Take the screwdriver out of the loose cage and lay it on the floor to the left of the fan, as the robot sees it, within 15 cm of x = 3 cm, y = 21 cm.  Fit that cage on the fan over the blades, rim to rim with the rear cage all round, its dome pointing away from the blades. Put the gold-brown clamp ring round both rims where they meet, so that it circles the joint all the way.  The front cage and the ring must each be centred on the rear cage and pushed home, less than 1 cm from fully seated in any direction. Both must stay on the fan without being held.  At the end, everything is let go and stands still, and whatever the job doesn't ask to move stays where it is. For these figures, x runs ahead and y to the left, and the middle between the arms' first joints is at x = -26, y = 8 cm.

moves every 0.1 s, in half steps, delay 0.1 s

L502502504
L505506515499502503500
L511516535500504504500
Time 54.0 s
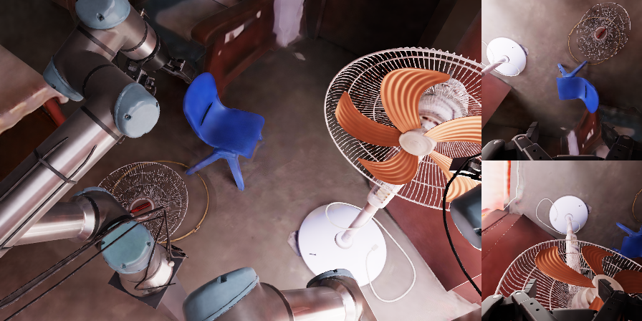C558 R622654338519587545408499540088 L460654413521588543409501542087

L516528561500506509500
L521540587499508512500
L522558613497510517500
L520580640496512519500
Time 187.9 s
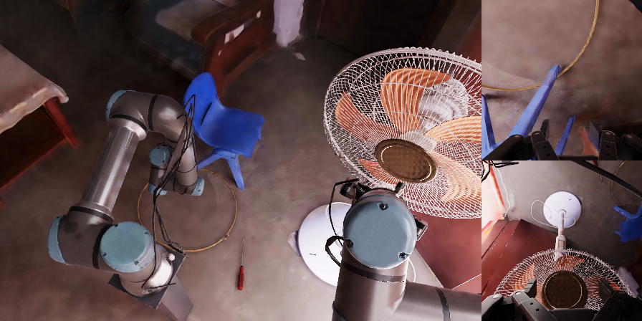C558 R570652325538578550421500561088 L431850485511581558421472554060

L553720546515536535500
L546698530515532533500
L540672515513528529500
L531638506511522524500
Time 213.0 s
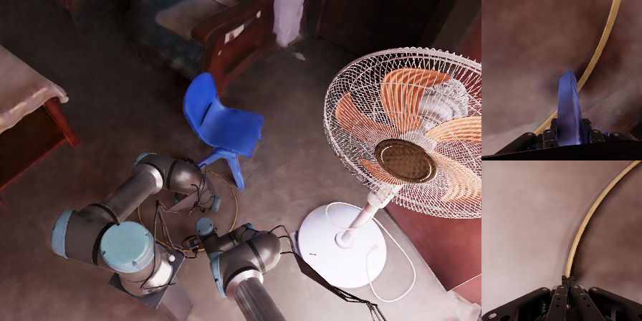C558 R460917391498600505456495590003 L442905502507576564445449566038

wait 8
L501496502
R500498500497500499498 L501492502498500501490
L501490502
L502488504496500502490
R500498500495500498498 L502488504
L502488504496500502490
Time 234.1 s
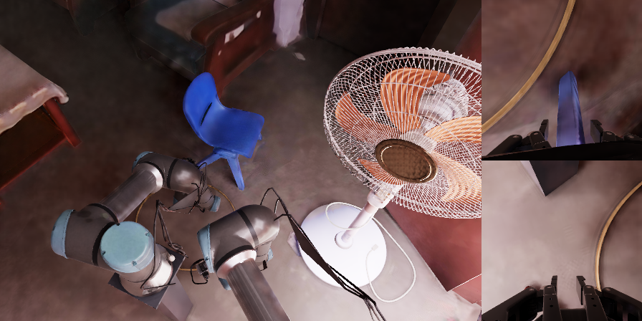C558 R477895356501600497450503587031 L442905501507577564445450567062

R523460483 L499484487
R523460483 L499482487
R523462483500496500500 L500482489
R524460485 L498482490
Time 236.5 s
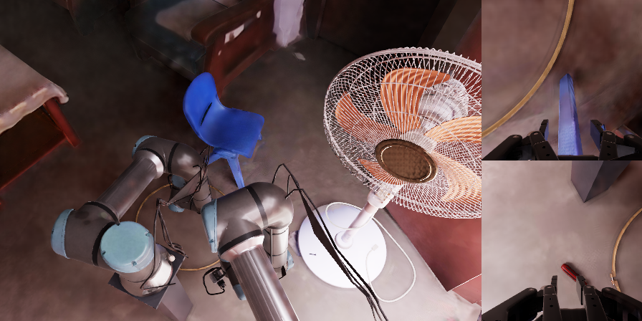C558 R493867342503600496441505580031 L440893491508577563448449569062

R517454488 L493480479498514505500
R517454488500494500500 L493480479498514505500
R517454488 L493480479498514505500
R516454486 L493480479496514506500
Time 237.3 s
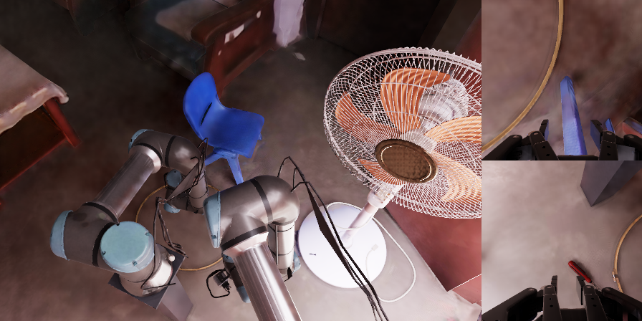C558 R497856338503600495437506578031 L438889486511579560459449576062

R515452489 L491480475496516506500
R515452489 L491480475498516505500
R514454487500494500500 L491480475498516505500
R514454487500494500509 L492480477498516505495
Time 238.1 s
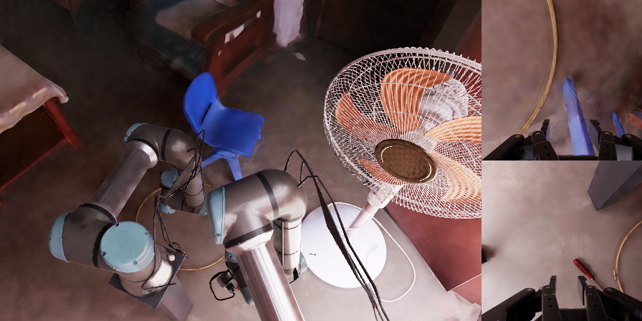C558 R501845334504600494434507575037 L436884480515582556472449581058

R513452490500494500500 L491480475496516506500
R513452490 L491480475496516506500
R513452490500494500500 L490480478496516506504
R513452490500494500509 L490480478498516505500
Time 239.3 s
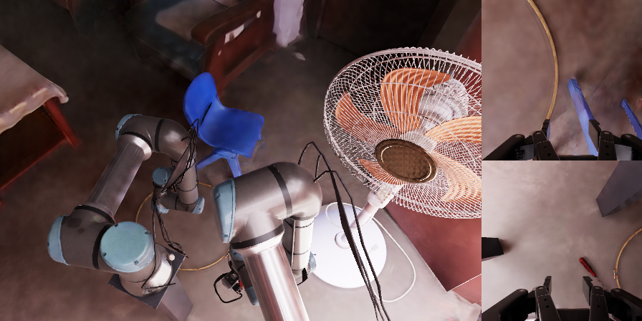C558 R506829329505600493429509570048 L433877471519585549492452587058

R509450496500494500508 L489480476496516506500
R510450498500494500508 L491482475496516506500
R508450499500494500508 L491482475496516506500
R508450499500492500500 L491482475496516506500
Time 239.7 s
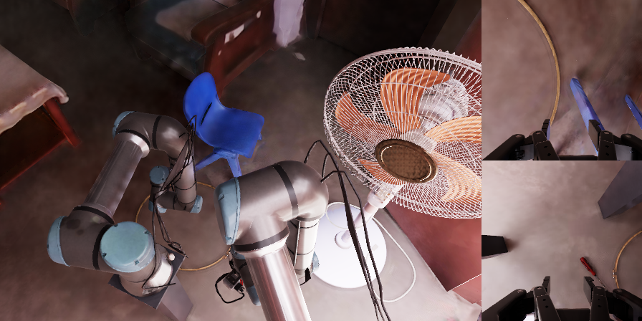C558 R507823329505600493427509568054 L432875468520586547499453588058

R508448499500492500500 L491480475496514506500
R508448499500492500500 L489480476496514506500
R508450499500494500500 L489480476496514506500
R507450501500494500509 L489480476496516506494
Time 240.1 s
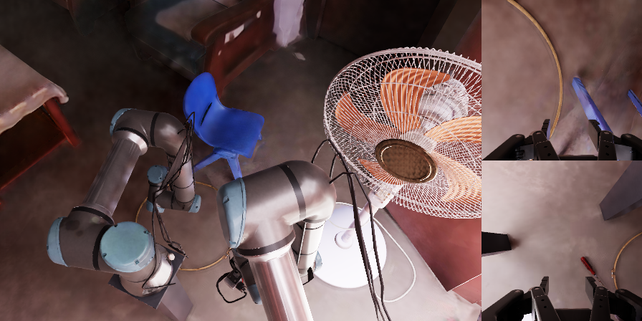C558 R508817328505600492425509565056 L431873465520587544506454589058

R508450503500494500509 L491482475496516506494
R507448506500494500509 L491482475496516506494
R507448506500494500509 L491482475496516506490
R506448508502494499500 L491480475496516506500
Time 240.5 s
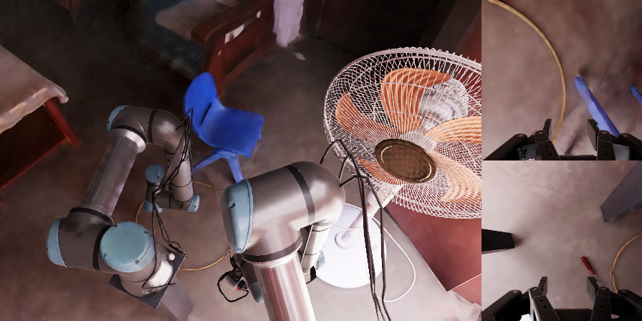C558 R509811328506600492423509563063 L430870463521589541513456589053

R506448508503492501500 L491480475496516506500
R506448508503492501500 L489480476496514506500
R505450507501492502500 L489480476495514504500
R506450508500494500509 L489480476495514504500
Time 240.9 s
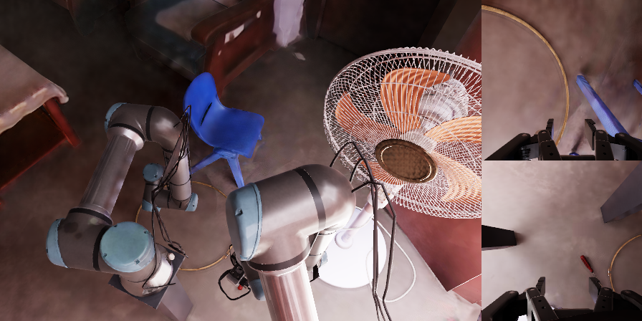C558 R510805329506600493421509561065 L429868460521590539520457588047

R505450511500494500509 L489480476495516504500
R505450511502494499509 L491482475496516506500
R506450513502494499509 L490482474498516505500
R506450513503494501500 L490482474498516505500
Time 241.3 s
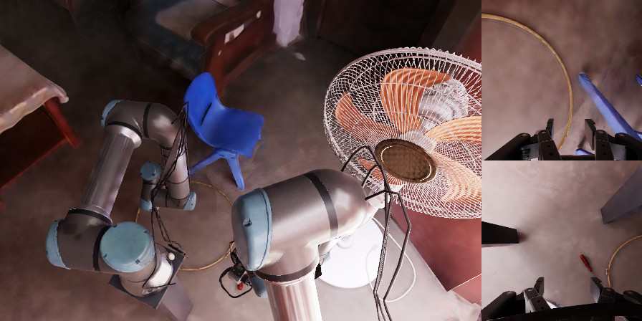C558 R510800330506600493420509559072 L427866457522591536526459587047

R506450513503494501500 L490480474496516506500
R506450513503494501500 L491480475496514506500
R504450514 L489480476496514506500
R505450515502494499509 L489480476496514506500
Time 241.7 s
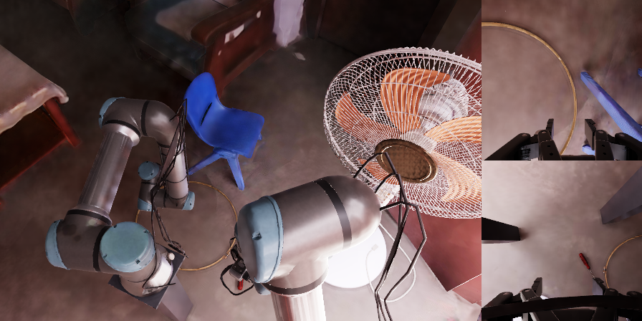C558 R511794331506600494418509557074 L426864454522592533533461586047

R505450515502494499509 L489480476496516506500
R506450515502494499509 L489480476496516506500
R505450517503494501509 L491480475496516506500
R505450517 L491482475496516506500
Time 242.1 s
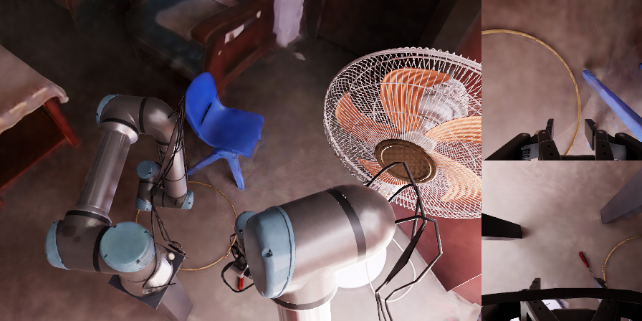C558 R512788332507600494417509555081 L425861451521593531539463584047

R505450517504496500500 L490482474496516506500
R505450517 L490482474496516506500
R505450517504496500500 L489482474496514506500
R505450517504496500505 L489480476496514506500
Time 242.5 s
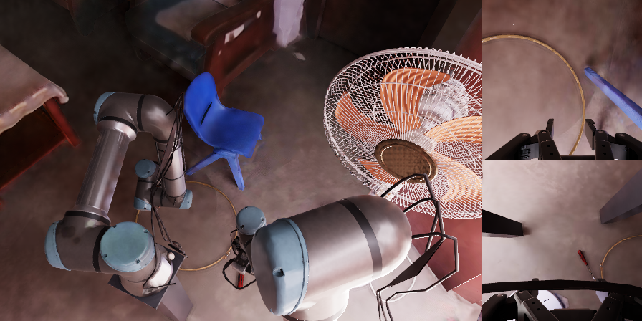C558 R513783334506600495416508553083 L424859448521594528546465582047

R505450517504494500505 L489480476496514506500
R507448516504494500505 L489480476496514506500
R507448516504494500505 L489480474496516506500
R507448516 L489480474496516506500
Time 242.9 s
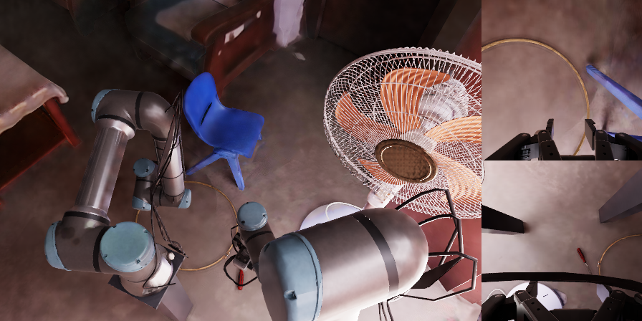C558 R513777335507600497415507552086 L423857445520595525552468579047

R507448516 L489480474496516506500
R507450516504496498500 L489480474496516506500
R509450516 L489482476496514506500
R509450516504496500500 L489482476496514506500
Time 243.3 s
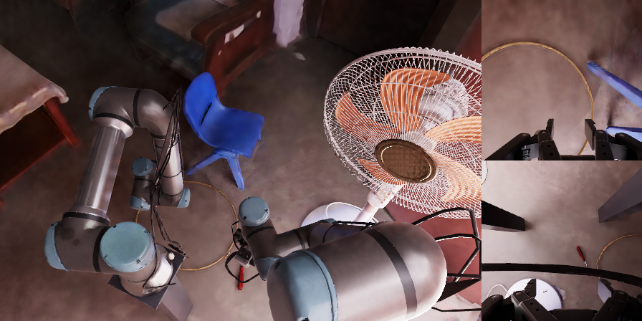C558 R514771337507600498414507550088 L422854442519595523558470576047

R511450515 L489482476496514506500
R511450515504496500500 L489482474496516506500
R510448513 L490480474496516506500
R510448513504496500500 L490480474496516506500
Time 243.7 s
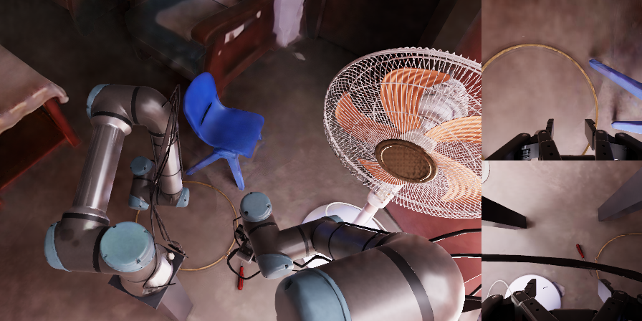C558 R516766338507600499413507549088 L421852439518596520563473573047

R510448513504496500500 L489480474496516506500
R510448513506496499500 L489480474496516506500
R510450513506496499500 L489482476496514506500
R512450512506496499500 L489482476496514506500
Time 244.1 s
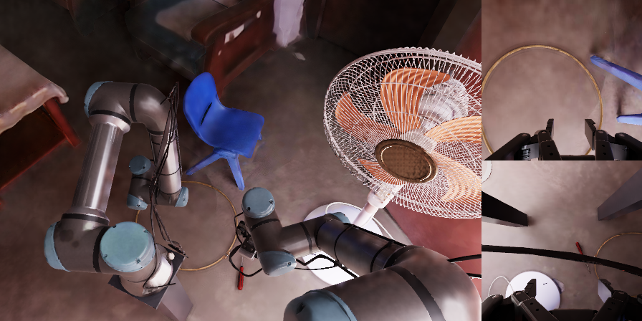C558 R517760339507600501412506548088 L420850436517597517569476569047

R512450512 L489482476496514506500
R514450511 L489480474496516506500
R514448511504498500500 L489480474496516506500
R515448513506498499500 L489480474496516506500
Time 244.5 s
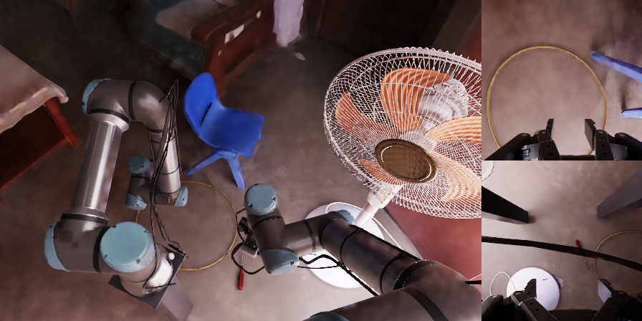C558 R519754340507600502412505546088 L419848433516598515573478565047

R515448513506498499500 L489480474496516506500
R514450511506498499500 L489480474496516506500
R514450511505498498500 L489480474496514506500
R516450511505498498500 L489480474496514506494
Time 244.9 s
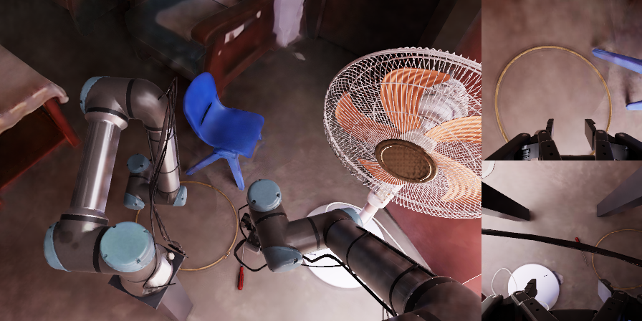C558 R520748341508600504411505546088 L417845430514598513578481560047

R516450511505498498500 L490482474496514506494
R517450510506498499500 L491482475496516506494
R517450510506498499500 L491482475496516506490
R517450510506498499500 L491480475496516506500
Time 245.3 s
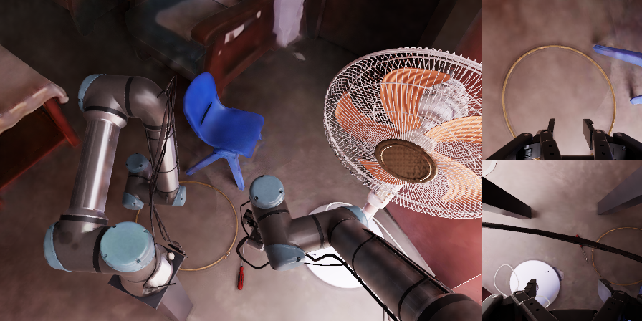C558 R522743342508599506411505545088 L416843427513599510582484555042

R517450510506498499500 L489480476496516506500
R517450510506498499500 L489480474496516506500
R517450508506500499500 L489480474496516506500
R518450507506500499500 L489480474496516506500
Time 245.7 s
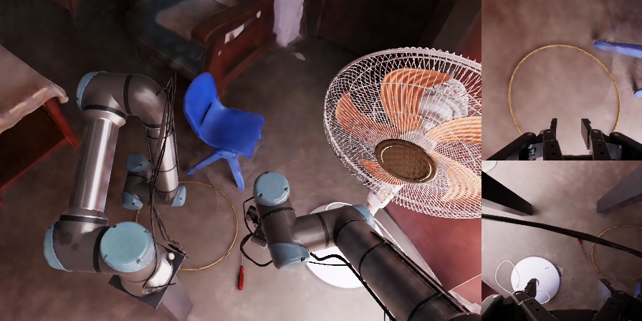C558 R524737343509599508410504544088 L415841425511599508586487550037

R518450507508500499500 L491480475496516506500
R520450506508500499500 L491480475496516506500
R520450506508500499500 L491482475496514506500
R520450506508500499500 L490482474496514506500
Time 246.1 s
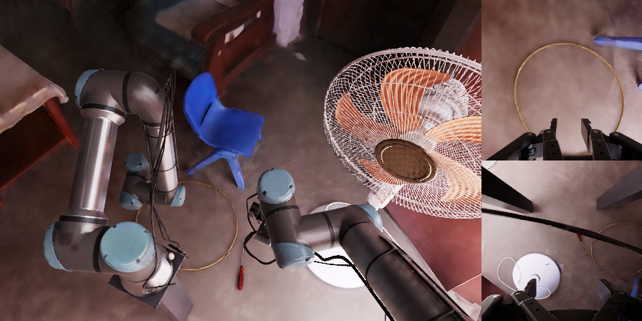C558 R527732343509599511410503544088 L414838422509599506589490544037

R520450506508500499500 L489482474496514506500
R520450506507500497500 L489480474497516508500
R520450506505500498500 L489480476497516508500
R520450506505500498500 L491480475496516506500
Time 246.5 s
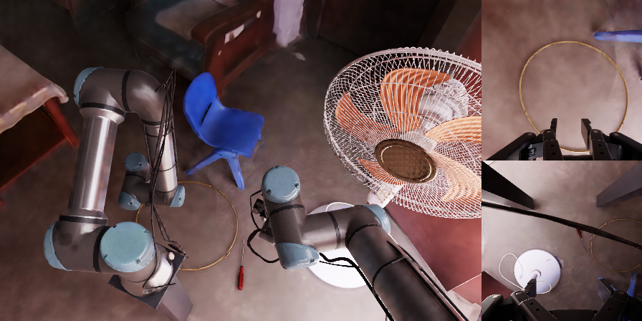C558 R529727344510599514410503544088 L413836419506600504592492539037

R522452506506500499500 L491480475496516506500
R521452504508500499500 L490480474496516506500
R523452503508500499500 L490480474496516506500
R523450503508500499500 L489480474496516506500
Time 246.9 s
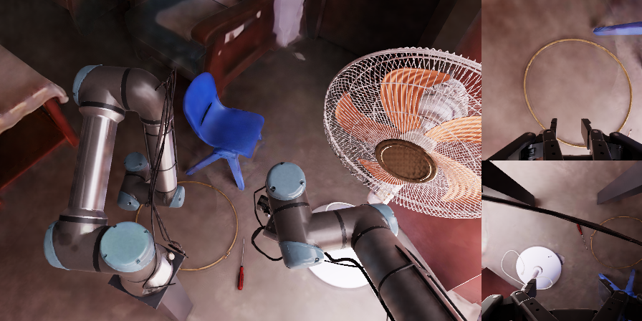C558 R532721344511598516410502544088 L412834416504600503595495532037

R523450503508500499500 L489482474496516506500
R523450503507500497500 L489482474496516506500
R521452504507500497500 L489482476496514506500
R523452503507502497500 L492486482498510505500
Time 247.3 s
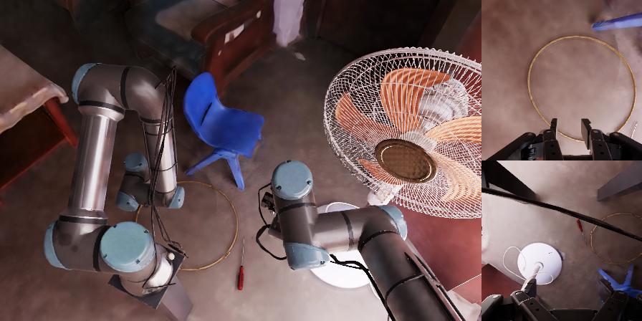C558 R534716344511598519410502545088 L410832413502600501597498526037

R522452501508502499500 L494490487499508503500
R524452500508502499500 L497494493
R524452500508502499500 L498496496
R524452500509502496500
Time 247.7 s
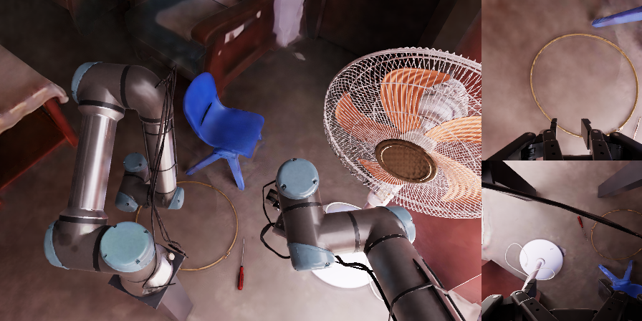C558 R537711344512597521411502545088 L410830411500600500597500522037

R523452498509502496500
R523452498509502496500
R523452498507502497500
R525452498508502499500
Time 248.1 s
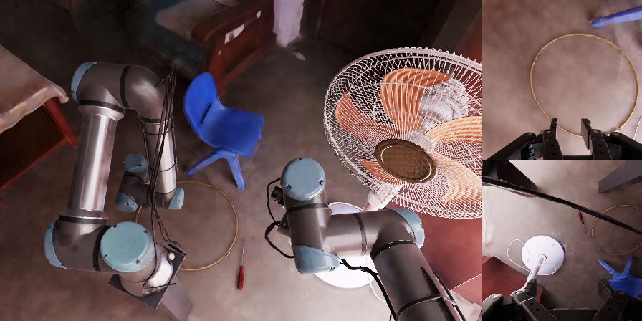C558 R540705344514596524411501546088 L409830411500600500598500522037

R525452498508502499500
R524452496508502499500
R524452496509502496500
R526452495509502496500
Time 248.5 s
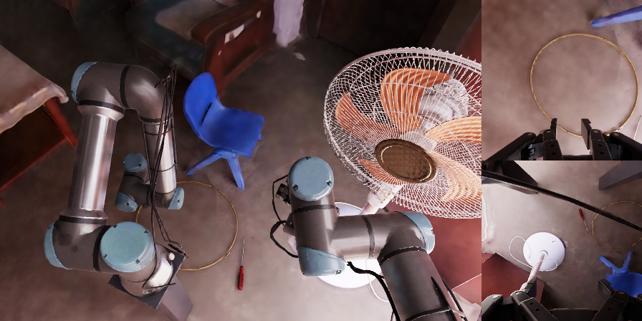C558 R543700343515595527412501547088 L409830411500600500598500522037

R526452495509502496500
R526452495509502496500
R524454496507502497500
R525454493507504497500
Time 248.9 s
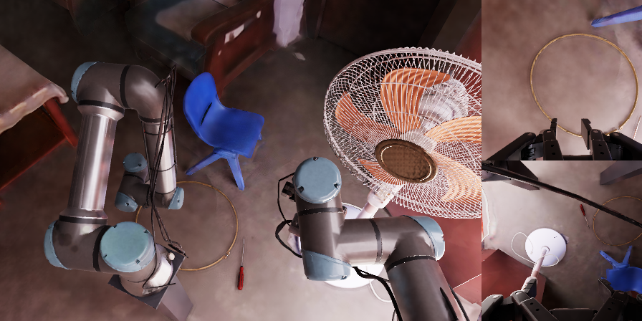C558 R546695343517594530412501547088 L409830411500600500598500522037

R525454493507504497500
R525454491509504496500
R526454490509504496500
R526452490509504496500
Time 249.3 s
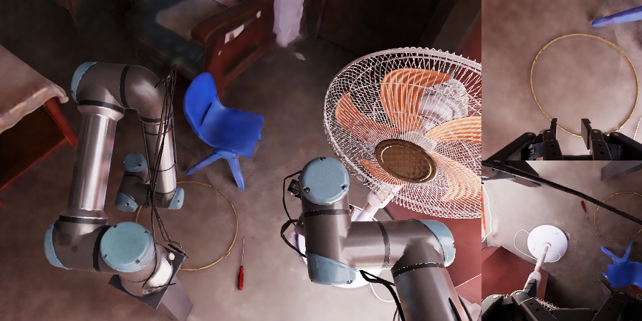C558 R549690342519593532413501549088 L409830411500600500598500522037

R526452490509504496500
R526452490509504496500
R524454489509502496500
R526454489509504496500
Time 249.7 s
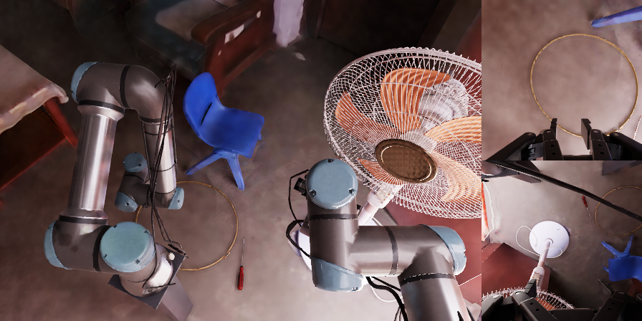C558 R552685340521591535413500550088 L409830411500600500598500522037

R525454487509504496500
R525454487509504496500
R524454485509504496500
R524454485509504496500
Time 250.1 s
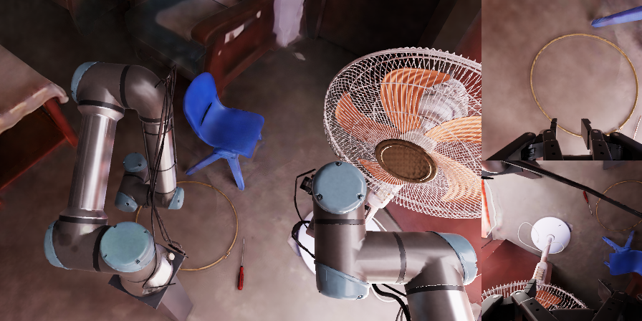C558 R555680339523590538414500551088 L409830411500600500598500522037

R526454484508504494500
R526454484508504494500
R526456484508504494500
R526456484509504496500
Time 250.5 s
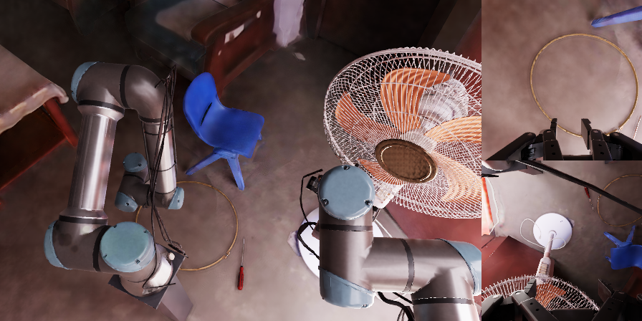C558 R558675337525588540415500553088 L409830411500600500598500522037

R523456483509504496500
R522456481509506496500
R522456481508506494500
R524456481508506494500
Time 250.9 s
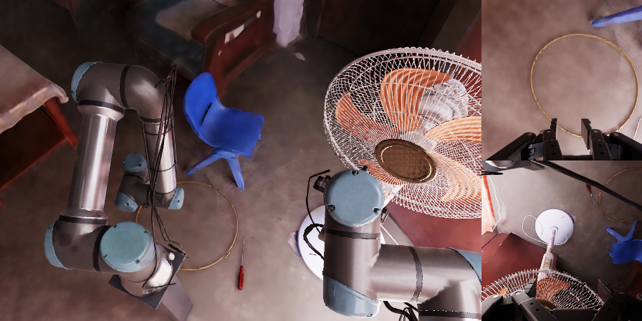C558 R561670335527586542416500554088 L409830411500600500598500522037

R524456481508506494500
R523456479508504494500
R523456479509504496500
R517466484507504497500
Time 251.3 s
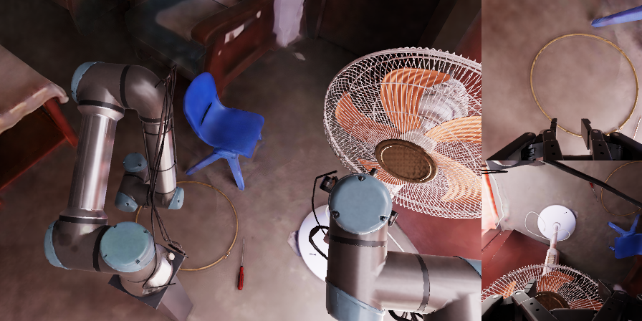C558 R563665333530584544417500556088 L409830411500600500598500522037

R517468484507504497500
R515470485507504497500
R515470485507504495500
R514470483507504495500
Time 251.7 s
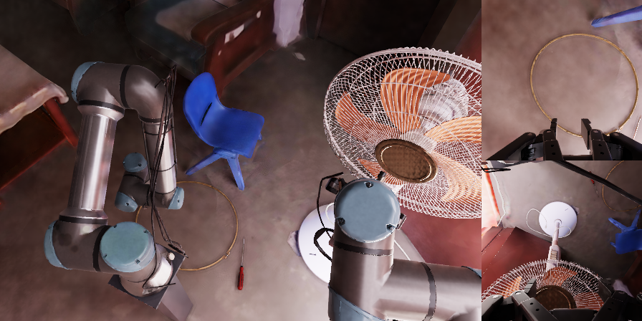C558 R565662331532583546418500557088 L409830411500600500598500522037

R512472484505504496500
R511474486505504496500
R511476486505504498500
R510478489505502498500
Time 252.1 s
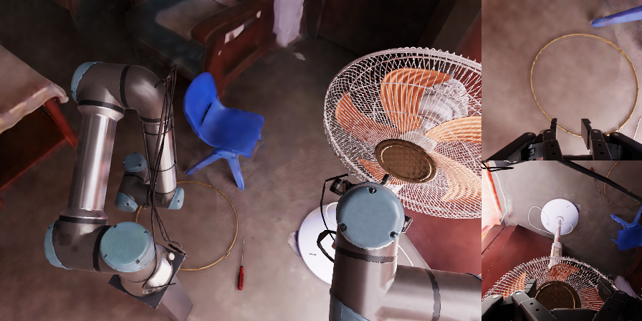C558 R567659329534581547419500559088 L409830411500600500598500522037

R510478489
R509480490504502498500
R507482490
R505484491504502498500
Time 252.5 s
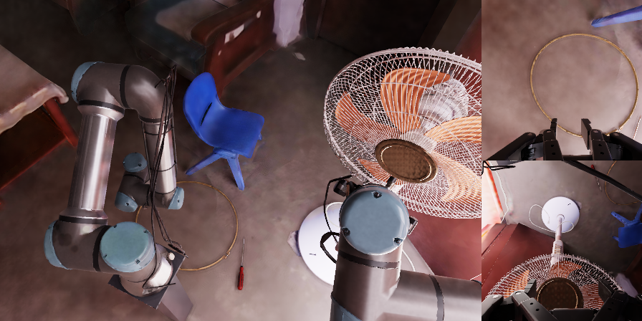C558 R568657328536580548420500559088 L409830411500600500598500522037

R505484491
R506486493
R506486493504502498500
R504488494
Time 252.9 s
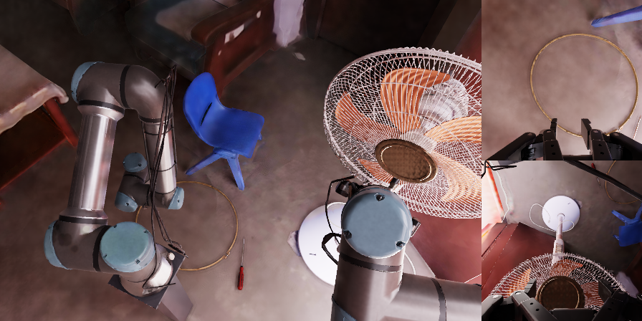C558 R569656327536580548420500560088 L409830411500600500598500522037

R504488494
R504488494
R504488494504502498500
R504488494
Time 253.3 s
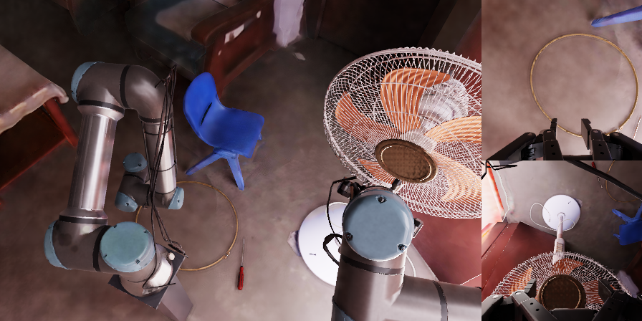C558 R569655326537579549420500560088 L409830411500600500598500522037

R502490495
R505488496
R505488496
R505488496
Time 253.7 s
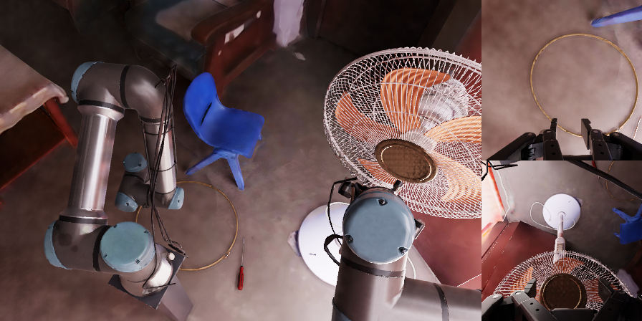C558 R570654326537579549421500561088 L409830411500600500598500522037

R502490495503500497500
R503492497
R501492497
R501494497
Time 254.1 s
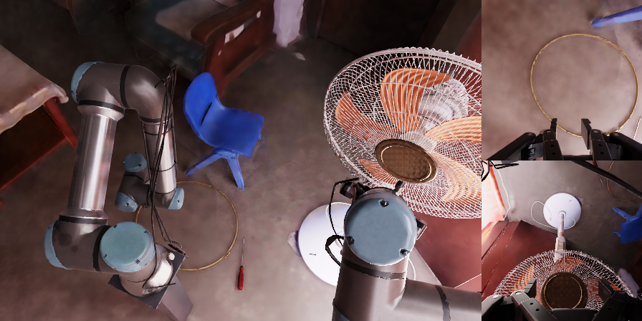C558 R570653325538578549421500561088 L409830411500600500598500522037

hold
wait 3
L497508503
L489530514
L474566529
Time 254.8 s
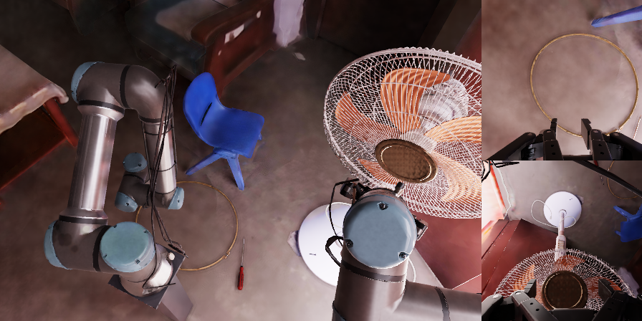C558 R570652325539578550421500561088 L409830411500600500598500522037

L454608544
L432650554
L411690557
L394722551498502501500
